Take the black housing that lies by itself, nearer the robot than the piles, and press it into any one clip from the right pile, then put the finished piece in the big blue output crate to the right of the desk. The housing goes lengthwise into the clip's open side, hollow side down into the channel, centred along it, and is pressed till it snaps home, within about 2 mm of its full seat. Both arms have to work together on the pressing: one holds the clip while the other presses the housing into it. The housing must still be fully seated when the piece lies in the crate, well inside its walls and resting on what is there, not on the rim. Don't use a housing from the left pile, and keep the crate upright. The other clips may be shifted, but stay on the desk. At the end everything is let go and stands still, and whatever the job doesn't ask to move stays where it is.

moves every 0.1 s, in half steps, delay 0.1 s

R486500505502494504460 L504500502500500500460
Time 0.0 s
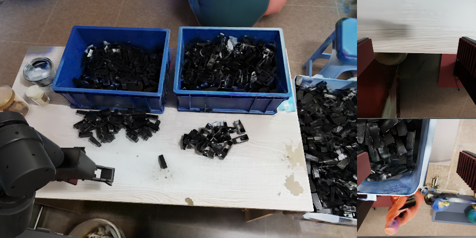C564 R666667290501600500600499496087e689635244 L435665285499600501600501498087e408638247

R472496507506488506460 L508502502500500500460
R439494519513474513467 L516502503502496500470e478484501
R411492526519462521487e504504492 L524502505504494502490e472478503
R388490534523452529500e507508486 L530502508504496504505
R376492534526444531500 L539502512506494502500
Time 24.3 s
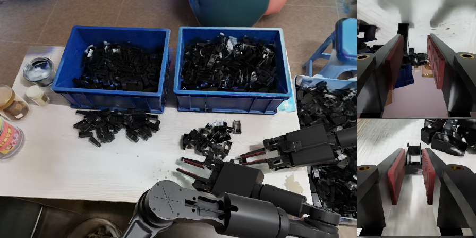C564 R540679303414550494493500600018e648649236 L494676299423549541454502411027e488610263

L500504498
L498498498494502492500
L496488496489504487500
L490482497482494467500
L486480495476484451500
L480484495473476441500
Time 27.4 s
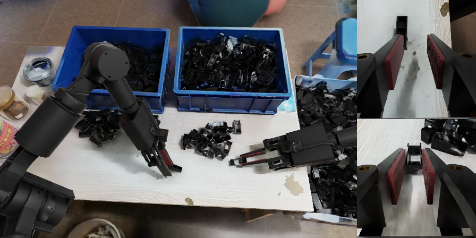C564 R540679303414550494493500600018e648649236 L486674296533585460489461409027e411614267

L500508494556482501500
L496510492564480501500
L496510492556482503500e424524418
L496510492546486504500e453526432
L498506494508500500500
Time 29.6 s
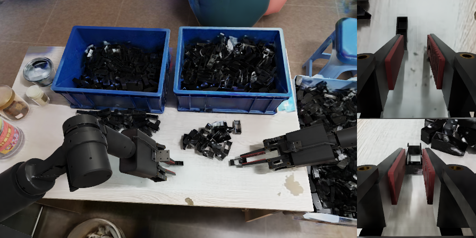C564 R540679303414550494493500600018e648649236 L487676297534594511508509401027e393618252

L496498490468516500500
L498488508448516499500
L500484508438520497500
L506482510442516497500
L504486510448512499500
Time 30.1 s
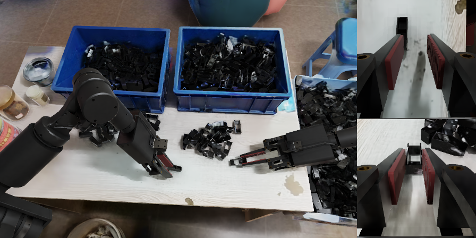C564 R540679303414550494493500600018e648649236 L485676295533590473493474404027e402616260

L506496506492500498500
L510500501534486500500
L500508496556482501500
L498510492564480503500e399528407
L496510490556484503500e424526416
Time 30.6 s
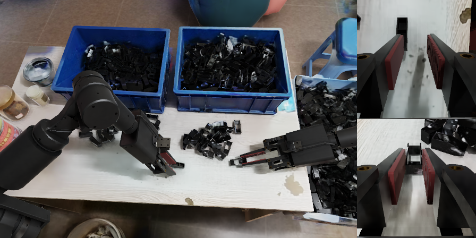C564 R540679303414550494493500600018e648649236 L487676297534593489501488401027e400616259

L498510490548488502500
L498504492508500500500
L496498492472512499500
L500492504478506499500
L504494506
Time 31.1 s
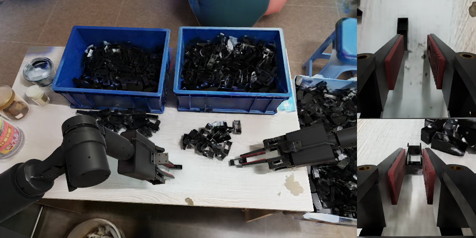C564 R540679303414550494493500600018e648649236 L486677295534594503504502400027e393618252

hold
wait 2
L498494500470510500500
L496486500440522497500
L504476510432520495500
L506482510434520497500
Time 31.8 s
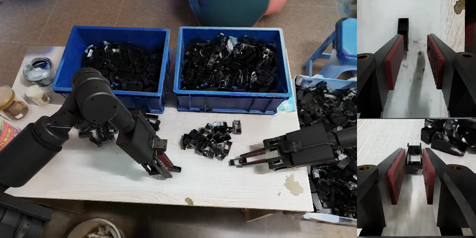C564 R540679303414550494493500600018e648649236 L485676295533590472492472404027e402616261

L508490510484502499500
L512498501530484502500
L500508494564480501500
L498512494580474502500
L496510490568480503500e403526403
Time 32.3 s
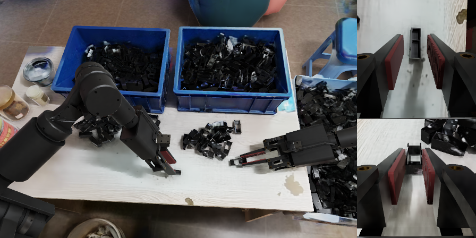C564 R540679303414550494493500600018e648649236 L487675297535593486501485401027e402615261

L497510486550488503500e446526427
L500504492504502500500
L498496492464518498500
L498486506440518497500
L502482508426524498500
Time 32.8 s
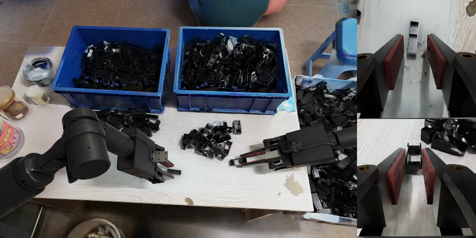C564 R540679303414550494493500600018e648649236 L485677295534594494500493400027e395617254

L505482512434518497500
L510480509446516497500
L508492504492500498500
L508502502534482502500
L498510494564480501500
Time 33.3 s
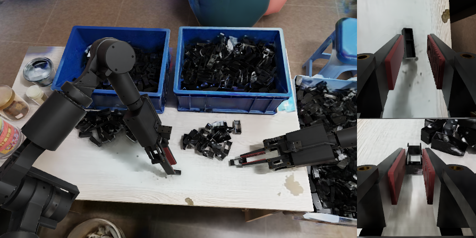C564 R540679303414550494493500600018e648649236 L487674296533585460490461409027e414612268

L498514492578476502500e368532388
L496510490568480503500e405526401
L499508486550488501500
L498504490504502502500
L498494494466516500500
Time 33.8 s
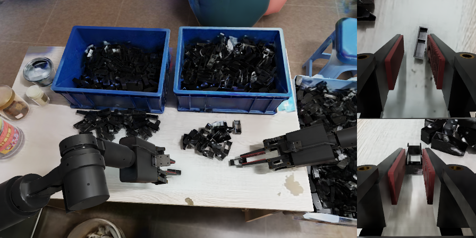C564 R540679303414550494493500600018e648649236 L487676295534593512507510401027e392617250

L500484508440520497500
L502482508426524496500
L506480510436518495500
L508484510448514497500
L508494504492500500500
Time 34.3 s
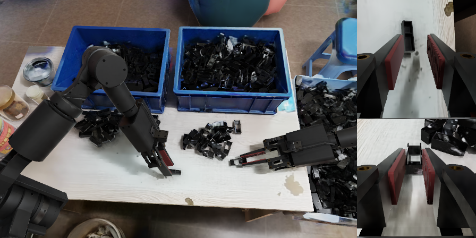C564 R540679303414550494493500600018e648649236 L485675296533584457488459410027e409613266

L510500500532486502500
L500508494564482501500
L498512494580474502500e366532389
L497510488568480503500e403528399
L495512488550486501500
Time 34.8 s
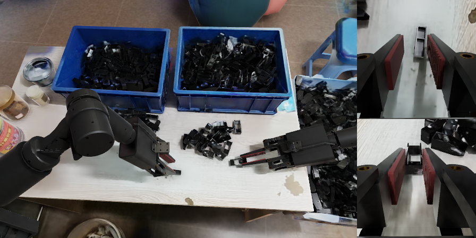C564 R540679303414550494493500600018e648649236 L487675297534594500505498400027e396616256

L496506494508500502500
L496500490472514499500
L500492504478506497500
L504492506
hold
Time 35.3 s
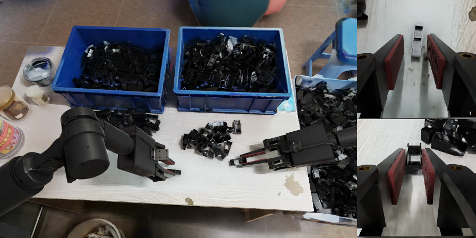C564 R540679303414550494493500600018e648649236 L487675296535594502504501400027e392616252

hold
hold
L500502500500500492500
L502502500499502486500
L502506500498506468500
L502508498498508450500
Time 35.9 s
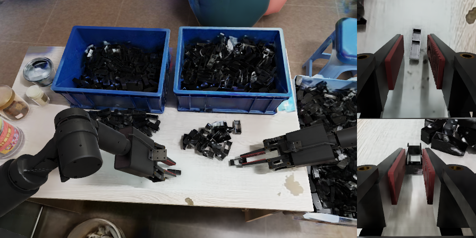C564 R540679303414550494493500600018e648649236 L488675296543590501500501400027e390619248

L496512498493506442500
L498512496493508438500
L500514498491502448500
L502514500492500462500e528556463
L502516500495500474500
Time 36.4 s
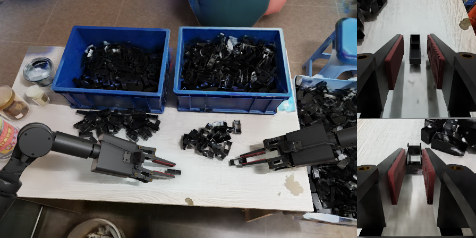C564 R540679303414550494493500600018e648649236 L487678295580560493491501400027e385630228

L504516500495498480500
L502510500498498490500
hold
hold
hold
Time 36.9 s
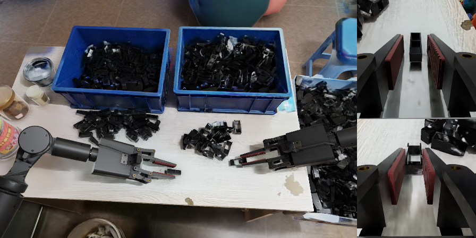C564 R540679303414550494493500600018e648649236 L488681296586550493491500400027e389636225

L500500500500500500483
L500500500500500500483
L500500500500500500489
hold
hold
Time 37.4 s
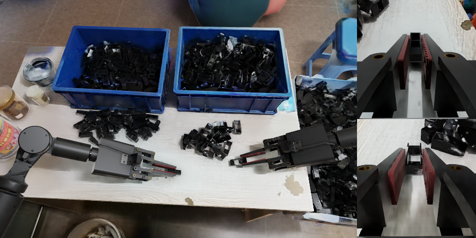C564 R540679303414550494493500600018e648649236 L488681296586550493491500400013e388635226

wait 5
L500492500500500506500
L500482500501500512500
L500472502505504526500
L498466504508506538500
L500470508513512553500
L503482512513516563500
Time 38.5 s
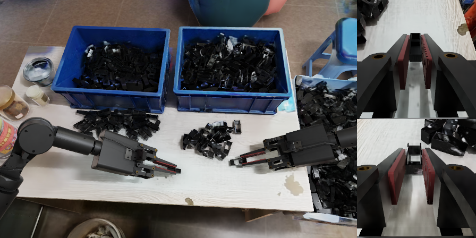C564 R540679303414550494493500600018e648649236 L488675295572569492490498400013e387628234

L505484516517520567500
L507486518517520569500
L507488520521520569500e630454626
L511490519523520567500e649462605
L515494515521518567500
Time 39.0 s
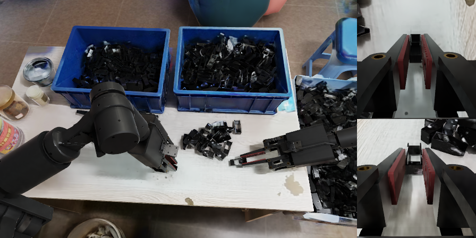C564 R540679303414550494493500600018e648649236 L488674298516599497476500403013e408612265

L513496513521518567500
L513498513523518567500
L513504511525516567500
L515506511527516567500
L511510511529516565500
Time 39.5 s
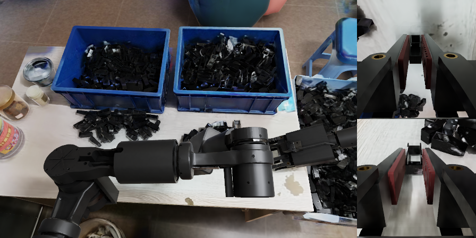C564 R540679303414550494493500600018e648649236 L489674302456588518463501407013e450606277

L512510507525516555500
L510508507520512547500
L508510504516508533500
L506514502511504521500
L502516500507502512500
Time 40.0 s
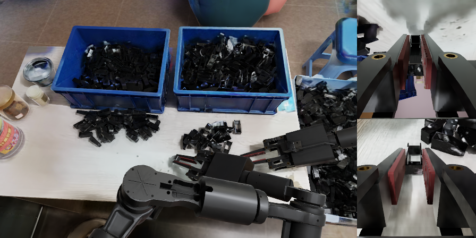C564 R540679303414550494493500600018e648649236 L491677304428558538454500411013e478609269

L500516500504500506500
L500510500
hold
hold
hold
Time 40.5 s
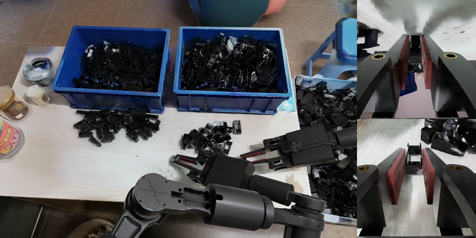C564 R540679303414550494493500600018e648649236 L491679304425553540453501412013e482611266

L500500500500500500527
L500500500500500500527
L500500500500500500519
hold
hold
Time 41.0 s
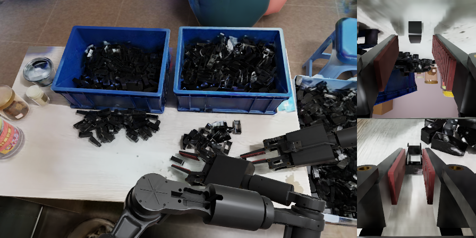C564 R540679303414550494493500600018e648649236 L491679304425553540453501412039e482611266

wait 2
L500496500496500492500
L498490500491500484500
L496480502480500465500
L496474504473500449500
L492476506467500436500
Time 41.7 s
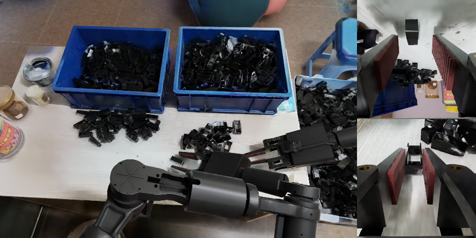C564 R540679303414550494493500600018e648649236 L491677303437570533453500412039e468608272

L488484507460498426500
L484488509460496422500
L483490511460494424500
L486496505467494436500
L488500505471494447500
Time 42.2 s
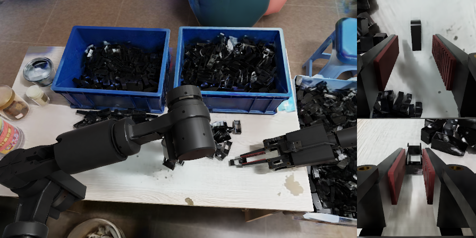C564 R540679303414550494493500600018e648649236 L490674305497600502451500413039e424605275

L490502502480496465500
L494504500487494477500
L498504498493498488500e485516487
Le500512496
hold
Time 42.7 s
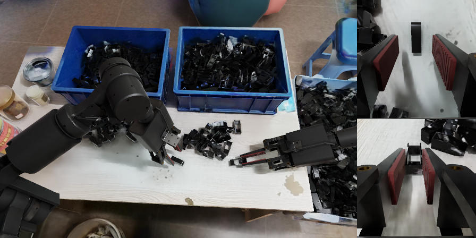C564 R540679303414550494493500600018e648649236 L489674305522597489454501411039e409609269

hold
hold
L498508500500500500491
L496516502500500500491
L496524502500502500493
L496528500
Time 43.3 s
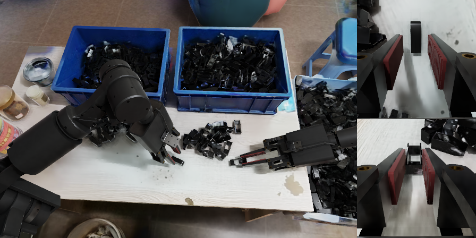C564 R540679303414550494493500600018e648649236 L489676305522597489453501412029e409610268

L498524500
L498520500
L500510500
hold
hold
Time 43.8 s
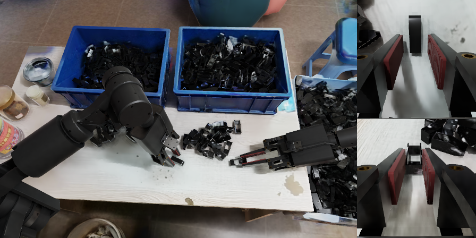C564 R540679303414550494493500600018e648649236 L488681305522597489453501412029e408612267

hold
L498500500500500500471
L500500500500500500471
L500500500500500500483
L500500500500500500488
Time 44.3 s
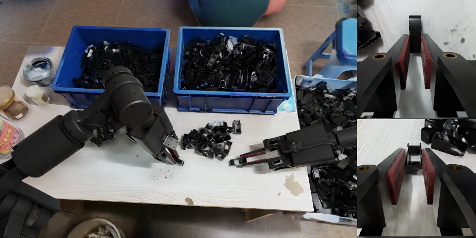C564 R540679303414550494493500600018e648649236 L488681305522597489453501412013e409612267

L500500500500500500488
L500500500500500500488
R498502498 L504488500
R496504496 L508476500
R496504498 L526454499500494500490
L544436496500490500490
L582446494502476500490
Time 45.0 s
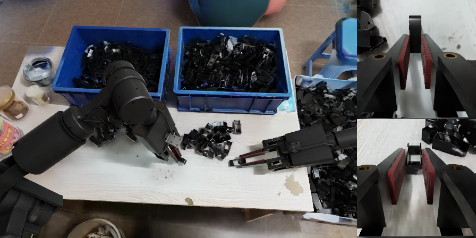C564 R539679302414550494493500600018e648649235 L490677305522597489455500410013e410610268

L612462494502458500490
L622478490500456500490
L624488488502454500490
L606494491502462500490e583516512
L588498492502472498490e574516506
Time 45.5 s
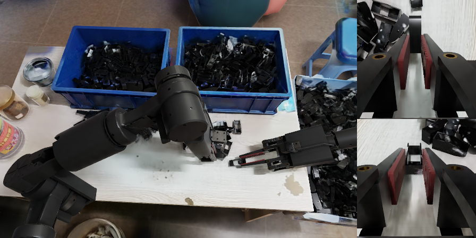C564 R539679302414550494493500600018e648649235 L519668303524597499496499400013e429609275

L558516491500484498490
L532532496500496500490
L516534499
L510530500
L504516500
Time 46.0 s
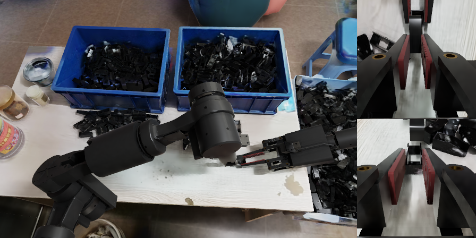C564 R539679302414550494493500600018e648649235 L531672303525597502507500400013e439613275

L502506498
hold
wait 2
L502506498
L506510494
L506512494
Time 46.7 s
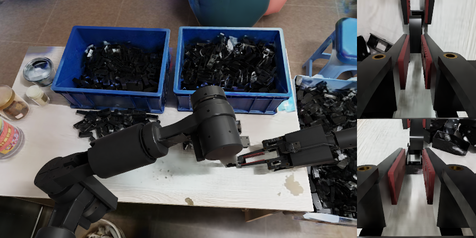C564 R539679303414550494493500600018e648649235 L531674302524597502507500400013e439614275

L506512498
L504510500
L502508500
L502508500
L504510502
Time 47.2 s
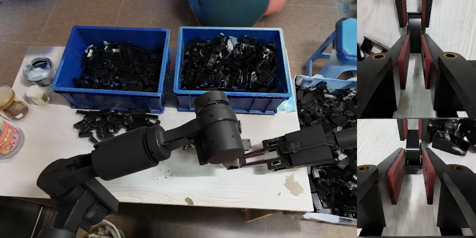C564 R539679303414550494493500600018e648649235 L533677302525597502507500400013e440615274

L504510502
L502512500
L502512500
L500512500
L500506500
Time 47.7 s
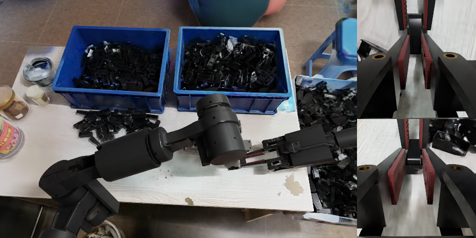C564 R539679302414550494493500600018e648649235 L533679302525597502507500400013e440616274

hold
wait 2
L498502500500500500516
L498502500500500500516
L500502500500500500514
hold
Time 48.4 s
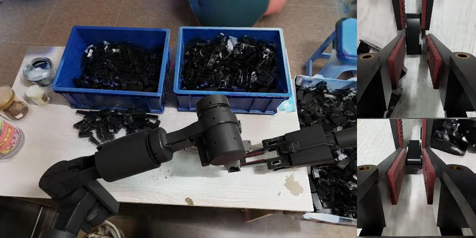C564 R539679303414550494493500600018e648649235 L533680302525597502507500400025e440616274

hold
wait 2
L496488498
L492474498
R508490500 L474448499
R518480501 L458426500
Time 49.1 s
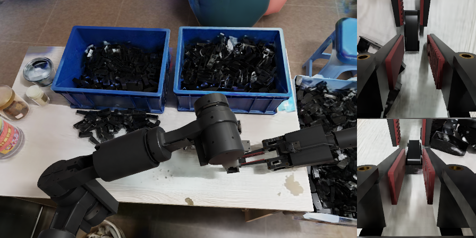C564 R539679303414550494493500600018e648649235 L531677301524597501507500400027e438615274

R546466506 L440430499
R573456510 L426442498
R601470517 L442462499
R621488520 L462478500
R631500523 L482490499
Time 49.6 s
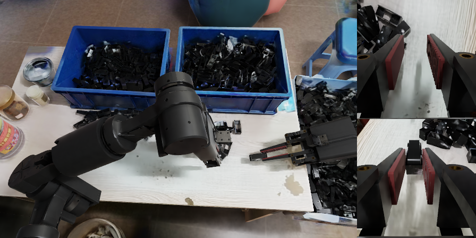C564 R556671304413550494493500600018e657648237 L518662301525597502507500400027e429610275

R631506523 L494498500
R631506523500504498490
R629506524
R631506525
R631506523
